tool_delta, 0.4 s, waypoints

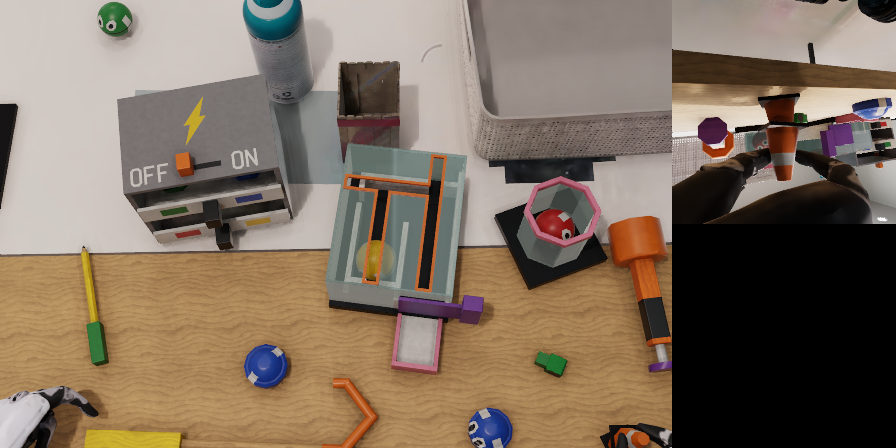R 232 830 119, -41 45 79, -91 -11 -41, 15, tips -16 97 166, -15 138 176, -33 104 137, -39 104 115, -53 104 115. L -308 840 118, 82 57 -3, 3 1 100, 42, tips 42 102 150, 42 168 146, 50 117 107, 63 116 91, 86 113 82. Camera 876, -6 92 38, 100 6 0

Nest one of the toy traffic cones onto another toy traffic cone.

R506501501500503500521t500497501i500507501 L500500500500500500498t500500500
